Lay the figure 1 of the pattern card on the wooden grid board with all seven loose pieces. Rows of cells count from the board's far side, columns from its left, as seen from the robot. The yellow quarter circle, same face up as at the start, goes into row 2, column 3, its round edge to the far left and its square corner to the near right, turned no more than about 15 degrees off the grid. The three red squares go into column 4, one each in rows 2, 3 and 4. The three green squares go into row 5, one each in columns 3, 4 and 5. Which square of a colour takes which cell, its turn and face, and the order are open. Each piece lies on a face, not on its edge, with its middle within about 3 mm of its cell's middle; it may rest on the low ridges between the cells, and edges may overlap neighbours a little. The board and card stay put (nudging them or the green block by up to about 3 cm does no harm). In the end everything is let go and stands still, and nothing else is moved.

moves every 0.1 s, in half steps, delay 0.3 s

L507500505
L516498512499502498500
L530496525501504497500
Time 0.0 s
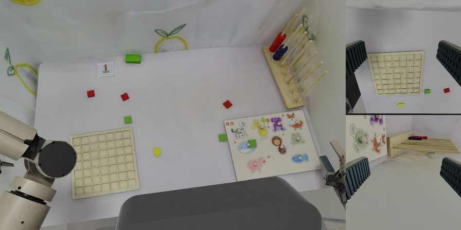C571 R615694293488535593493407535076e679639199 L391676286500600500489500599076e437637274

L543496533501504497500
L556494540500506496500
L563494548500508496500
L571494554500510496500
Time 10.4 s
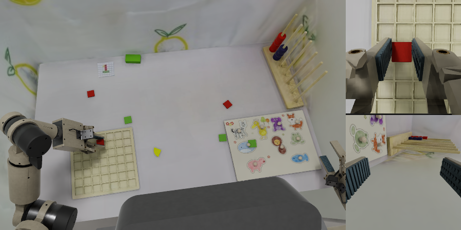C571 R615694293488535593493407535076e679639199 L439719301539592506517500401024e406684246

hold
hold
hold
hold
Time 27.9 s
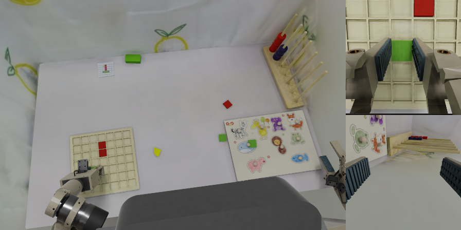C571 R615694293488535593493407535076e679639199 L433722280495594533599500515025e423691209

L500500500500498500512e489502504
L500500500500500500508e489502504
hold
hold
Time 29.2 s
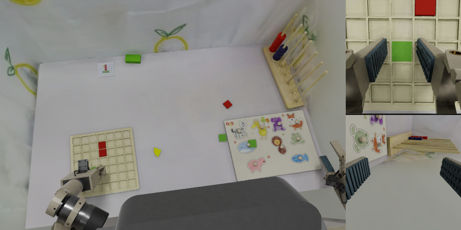C571 R615694293488535593493407535076e679639199 L433722280495594533599500516035e422692210

L501482502500500500507
L501496502
hold
hold
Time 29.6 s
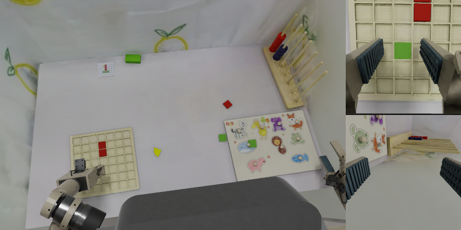C571 R615694293488535593493407535076e679639199 L433717280495594534599500516044e425691214

L517498511502506499500e499500507
L559494536505518497500e502496529
L606490560507530496500e504490557
L640488567508540498500e507482578
L651490558506544499500e507472587
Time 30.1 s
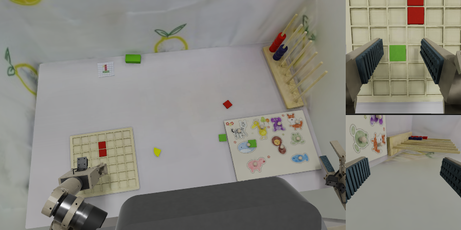C571 R615694293488535593493407535076e679639199 L437716282497594535599499512044e425690217

L644498541501540502500e509464591
L619508526498534505500e510460584
L588514515497526506500e507460571
L558514509494514506500e507466553
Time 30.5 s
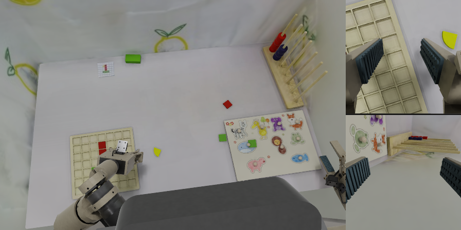C571 R615694293488535593493407535076e679639199 L468715294510592537598497481044e426686233

L528510505497506504500e506478531
L508502502e501492511
L499500503
hold
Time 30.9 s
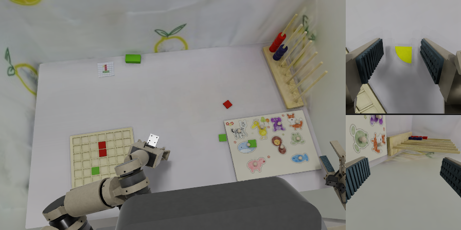C571 R615694293488535593493407535076e679639199 L486718297513594532594499465044e428678247

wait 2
L500514500
L500526500500502500500
L497526499
L498522501e481498511
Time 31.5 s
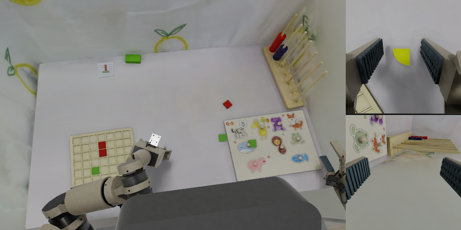C571 R615694293488535593493407535076e679639199 L487719298513594532593500464045e428678248

L500514500e482494517
L496506502
hold
hold
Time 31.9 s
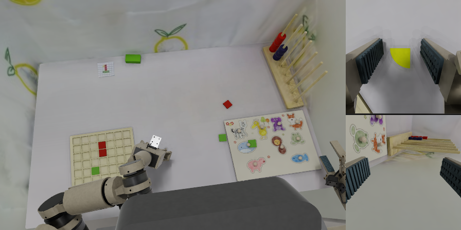C571 R615694293488535593493407535076e679639199 L487724297513594532593499463045e425678248

L500500500500502500475
L500500500500502500475e494494510
L500500500500500500483e496494509
L500500500500500500495
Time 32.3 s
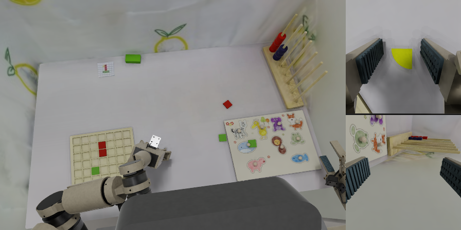C571 R615694293488535593493407535076e679639199 L486724298513594532593500463041e424678249

L500500500500500500495
L500500500500500500495
L500488500500500500505
L500476500
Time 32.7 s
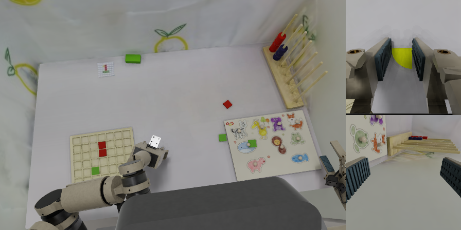C571 R615694293488535593493407535076e679639199 L486724298513594532593500463025e423677250

L503470501
L503466501
L501480502e497486520
L501496502e493490516
hold
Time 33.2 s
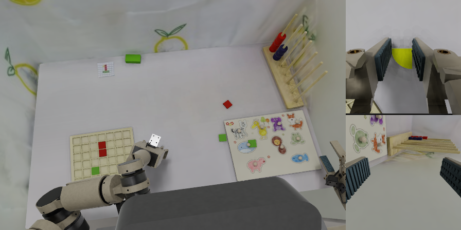C571 R615694293488535593493407535076e679639199 L486720297513594532593500463025e424676251

hold
hold
L497500499e500500500
L494500501498504501500e498500501
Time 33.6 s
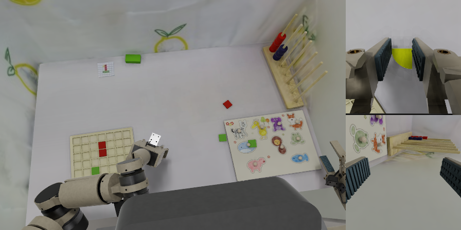C571 R615694293488535593493407535076e679639199 L486718298513594532593500463025e424674254

L489498504497508504500e498500501
L482498508497508504500e493502499
L475498509496512502500e490504499
L469498510497516504500e487506498
L467498511497516504500e487506498
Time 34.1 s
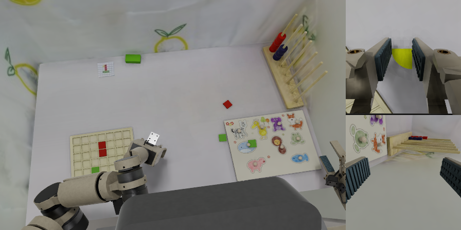C571 R615694293488535593493407535076e679639199 L485717298513594531592501460025e424674254

L463498511495518503500e485506497
L457498510495522503500e485506497
L453498510497524504500e482508496
L451500511496524502500e482508496
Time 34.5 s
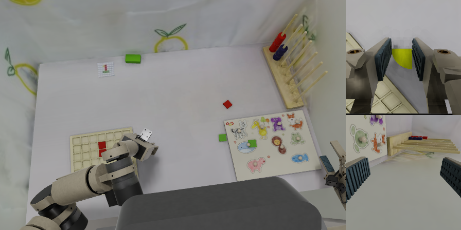C571 R615694293488535593493407535076e679639199 L478717301514596526585502448025e421676253

L450500509496526500500e482508496
L448500506496526500500e481508495
L447500504496526500500e483508494
L448502501497528499500e483508494
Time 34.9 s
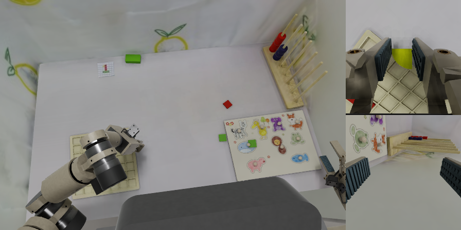C571 R615694293488535593493407535076e679639199 L467717303516597520574502432025e417678252

L448502501498528496500e482510492
L449502499498528496500e482508492
L452502497500528496500e482508492
L452502497502526495500e484508491
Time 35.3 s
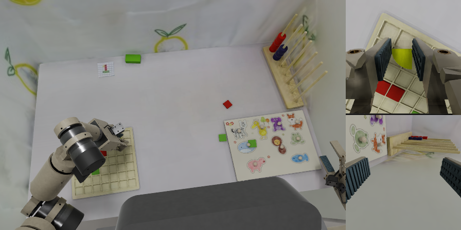C571 R615694293488535593493407535076e679639199 L457717303519597514559500420025e413679251

L456502495502524495500e484508491
L459502493502524495500e486506492
L462502494502522495500e486506492
L467502493503518494500e489506492
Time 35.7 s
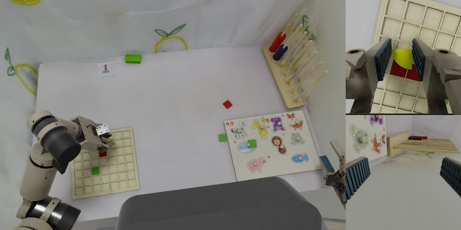C571 R615694293488535593493407535076e679639199 L445717303526596509538498408025e409681249

L469502494504516495500e491506491
L476502493503514496500e493504495
L481502495503512496500e494504497
L486502496502508499500e494502497
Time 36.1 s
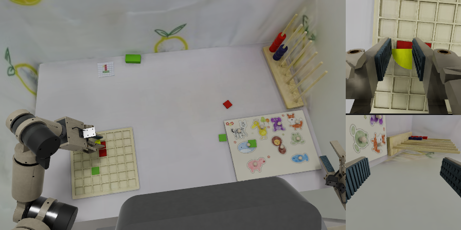C571 R615694293488535593493407535076e679639199 L438718301531595506524498403025e407682248

L492500498e496502497
Le499500498
hold
hold
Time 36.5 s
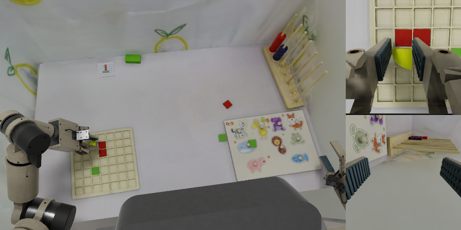C571 R615694293488535593493407535076e679639199 L434718300533594505515500401025e405683247

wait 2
L500510500
L501518497
L503518496
L502516499
L499512498
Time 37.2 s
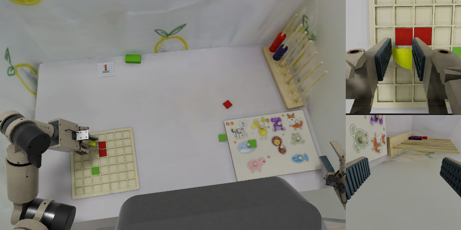C571 R615694293488535593493407535076e679639199 L433719300533594505515500401025e405683246

L499508498
L500504500
hold
L500500500500502500514e487500498
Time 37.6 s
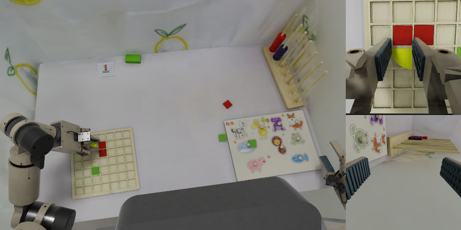C571 R615694293488535593493407535076e679639199 L434722300533594505515500401025e405684245

L500500500500502500512e487500498
L499502498500500500508
L502500499
hold
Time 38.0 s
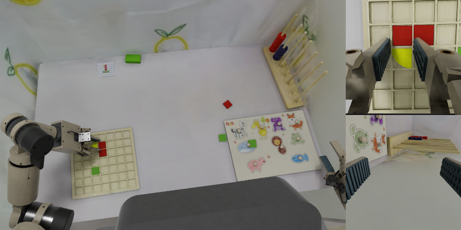C571 R615694293488535593493407535076e679639199 L434723300533594505514500401031e403684244

hold
hold
hold
hold
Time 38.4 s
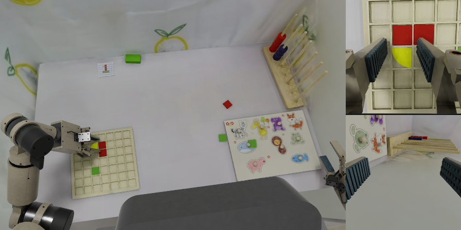C571 R615694293488535593493407535076e679639199 L434723300533594505514500401035e403684244

L500492500
L500484500
L508478502501500497510
L515474503501500497510
L530478501501500497507
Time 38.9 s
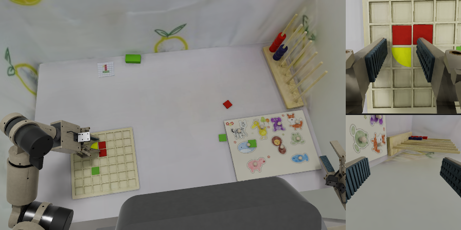C571 R615694293488535593493407535076e679639199 L434722300533594504514500401035e403684245

L545482503502500495500
L557486505502500492500
L567492506501500490500e518498504
L580494504500502488500e520496503
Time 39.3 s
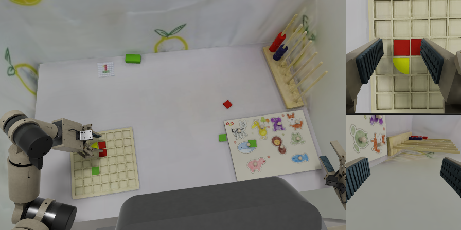C571 R615694293488535593493407535076e679639199 L437717300535594505514500401044e406683247

L587494504501502490500
L596494504500502488500
L601494506501502486500
L606496505502502487500
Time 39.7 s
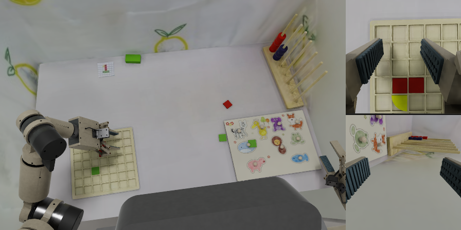C571 R615694293488535593493407535076e679639199 L455715301543590506514500401045e412682248

L610498505502502487500e523492504
L613498506501502486500e513490507
L609502506501502486500
L610504505501502486500
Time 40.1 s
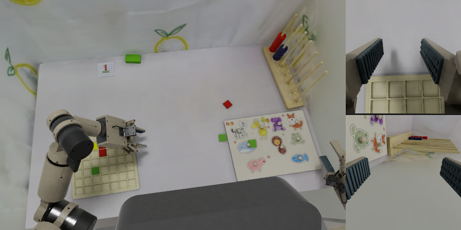C571 R615694293488535593493407535076e679639199 L475714303551586507513500401045e421681247

L611504503501504486500
L608504504502504487500e518482515
L603506505500502488500e512478521
L590510505501502490500
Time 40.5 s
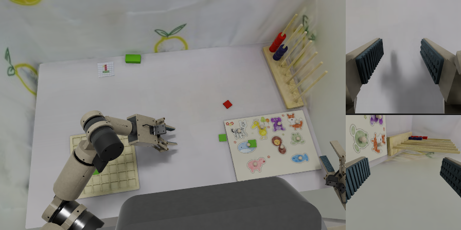C571 R615694293488535593493407535076e679639199 L500714305561579507512500401045e427679247

L589508503501502490500
L580508504501502490500
L573508503501502490500e507470528
L557508503501500493500
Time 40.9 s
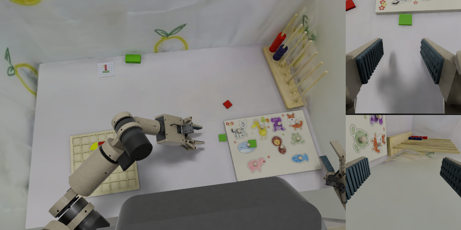C571 R615694293488535593493407535076e679639199 L523715306568573507510500401045e433675250

L542510506501500497500
L533504502501502497500e501472527
L515504503
L505502502
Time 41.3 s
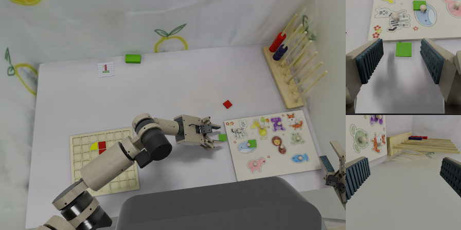C571 R615694293488535593493407535076e679639199 L540717307574567507510500400045e438669254

hold
hold
hold
L500514500499502498500
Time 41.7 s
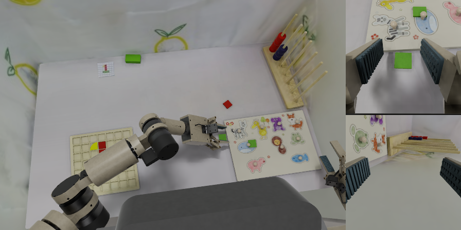C571 R615694293488535593493407535076e679639199 L545718307575566507509500400045e438664258

L499528498499504498500
L498526496
L499520498501504502500
L501512497
L498504501
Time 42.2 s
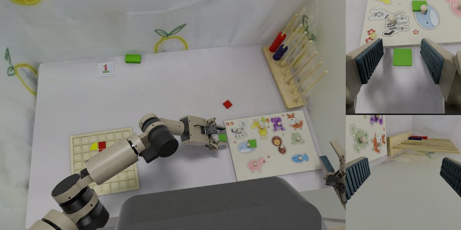C571 R615694293488535593493407535076e679639199 L545721307575566505507499400045e439663258

hold
hold
L500502500502500499475
L500502500502500499475e490496508
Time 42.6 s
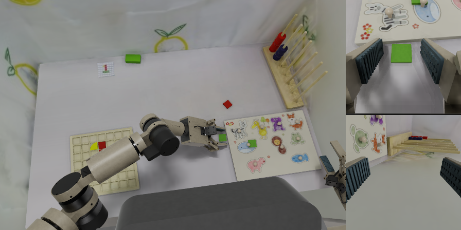C571 R615694293488535593493407535076e679639199 L545723307575566504506500400045e439662259

L500500500500500500483e492494511
hold
hold
hold
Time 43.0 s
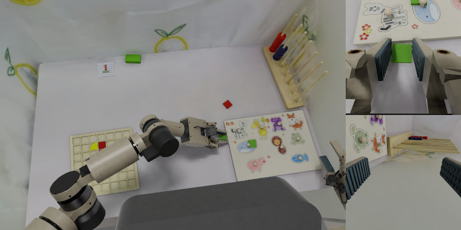C571 R615694293488535593493407535076e679639199 L545723307575566504506500400024e438662260

L500488500499500498506
L500476500
L500470500
L500468500
